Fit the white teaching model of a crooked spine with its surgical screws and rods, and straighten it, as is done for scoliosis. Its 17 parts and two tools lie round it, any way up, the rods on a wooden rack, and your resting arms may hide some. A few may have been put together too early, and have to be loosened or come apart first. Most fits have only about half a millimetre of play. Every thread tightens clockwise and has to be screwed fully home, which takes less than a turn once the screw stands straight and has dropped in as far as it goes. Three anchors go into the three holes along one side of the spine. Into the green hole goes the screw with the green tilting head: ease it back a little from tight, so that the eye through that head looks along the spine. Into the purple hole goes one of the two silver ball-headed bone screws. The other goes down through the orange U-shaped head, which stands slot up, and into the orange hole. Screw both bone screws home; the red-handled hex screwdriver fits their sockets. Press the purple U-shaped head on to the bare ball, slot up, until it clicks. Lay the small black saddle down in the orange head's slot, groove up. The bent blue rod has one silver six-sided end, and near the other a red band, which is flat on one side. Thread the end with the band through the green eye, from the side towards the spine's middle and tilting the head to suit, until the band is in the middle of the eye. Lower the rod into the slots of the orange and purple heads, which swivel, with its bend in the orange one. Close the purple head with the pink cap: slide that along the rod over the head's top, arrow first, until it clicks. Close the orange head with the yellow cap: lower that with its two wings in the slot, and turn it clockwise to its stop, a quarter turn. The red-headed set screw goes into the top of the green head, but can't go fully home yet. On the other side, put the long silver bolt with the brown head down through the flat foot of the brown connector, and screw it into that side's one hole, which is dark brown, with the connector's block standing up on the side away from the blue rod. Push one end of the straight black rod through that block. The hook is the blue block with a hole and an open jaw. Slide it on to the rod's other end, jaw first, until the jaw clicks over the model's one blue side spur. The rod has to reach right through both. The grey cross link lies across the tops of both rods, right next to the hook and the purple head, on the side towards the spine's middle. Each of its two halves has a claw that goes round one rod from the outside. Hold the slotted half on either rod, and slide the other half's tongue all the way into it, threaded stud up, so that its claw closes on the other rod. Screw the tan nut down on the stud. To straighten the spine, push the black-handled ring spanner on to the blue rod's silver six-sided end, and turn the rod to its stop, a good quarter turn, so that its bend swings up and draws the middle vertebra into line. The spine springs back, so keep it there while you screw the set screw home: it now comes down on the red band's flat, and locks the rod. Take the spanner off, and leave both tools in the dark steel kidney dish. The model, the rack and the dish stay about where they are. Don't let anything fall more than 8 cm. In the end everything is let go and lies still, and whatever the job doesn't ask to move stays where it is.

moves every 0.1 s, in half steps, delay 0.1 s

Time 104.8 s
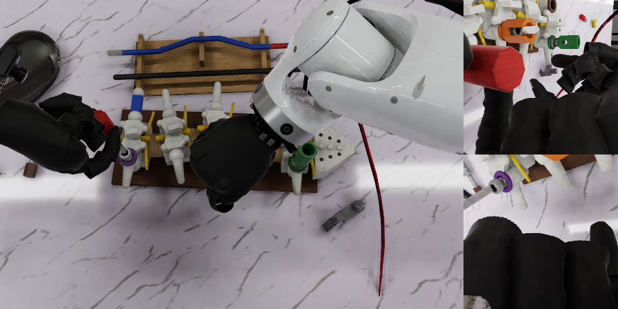C569 R496644300502599512591493540042e589574269 L457630311531578554582506444020e380570238

L503498490500450500490
L503498490500436500490
L506500483498430500490
L508500483498428498490
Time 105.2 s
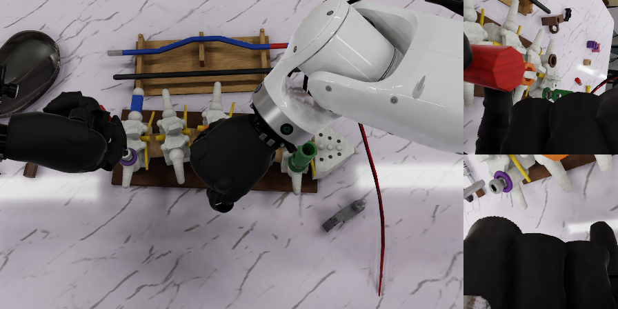C569 R496644300502599512591493540042e589574269 L456630313503577563599506487020e376565230

L510500481498430498490
L510502481496428498490
L514502482496428498490
L520502482496430498490
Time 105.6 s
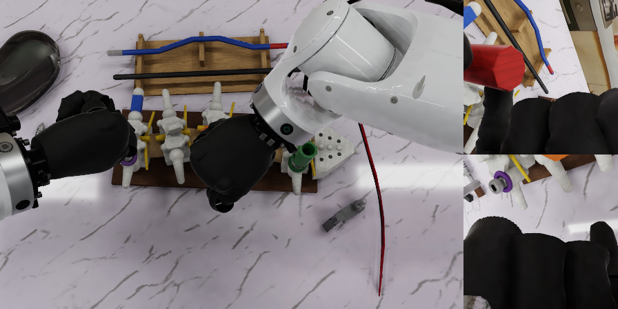C569 R496644300502599512591493540042e589574269 L455630313468577555590506543020e376567227

L520500484498428496490
L522500486498428496490
L524502489499428494490
L523502493499430494490
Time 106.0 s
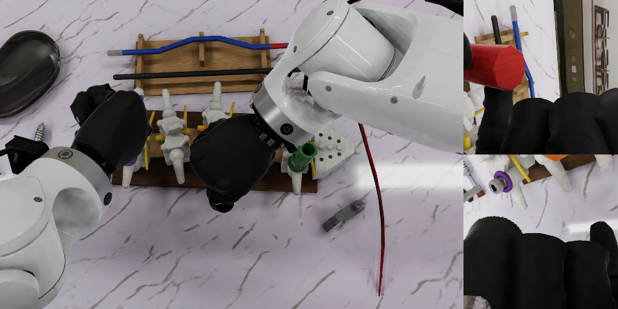C569 R496644300502599512591493540042e589574269 L455629311446577535559506580020e385583232

L519504496498440496490
L516502498498448496490
L512500499498462496490e578558507
L510500503500474498490e563544495
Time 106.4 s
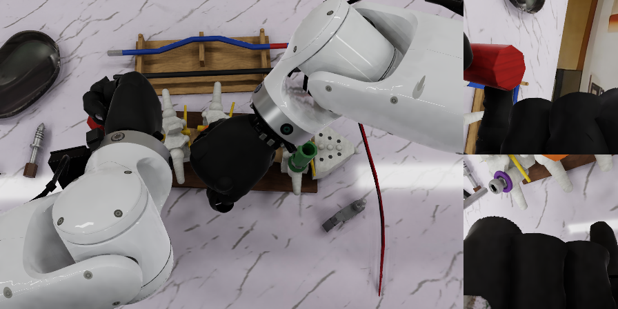C569 R496644300502599512591493540042e589574269 L457629310438578509521505598020e403601239

L504504498498488498490
L504504498
hold
hold
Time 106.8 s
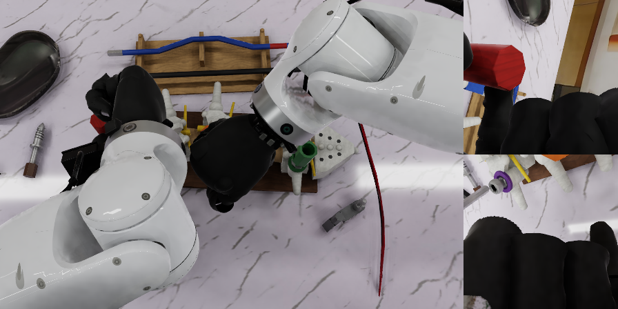C569 R496644300502599512591493540042e589574269 L457630311438578504512505599020e410606238

hold
hold
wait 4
L500500500496494500490
L500502500490488499490
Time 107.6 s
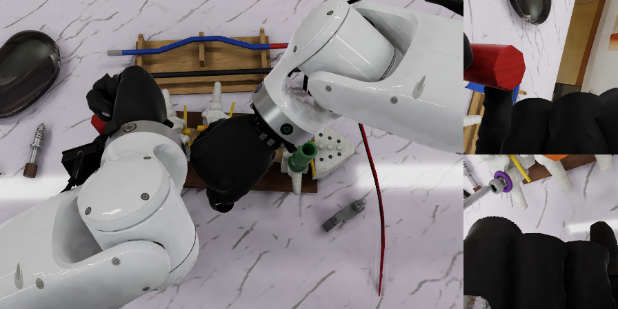C569 R496644300502599512591493540042e589574269 L457630310438578502512507599020e410606238

L502502502494492499490
L502500504e513510491
Le509510489
L500504498
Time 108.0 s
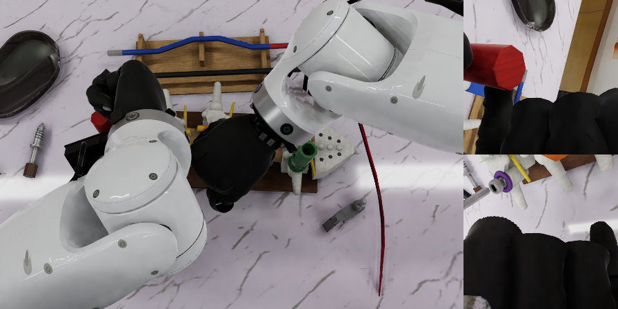C569 R496644300502599512591493540042e589574269 L457630311438578498509509599020e413608239

hold
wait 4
L500504498
L500506498
L500504500
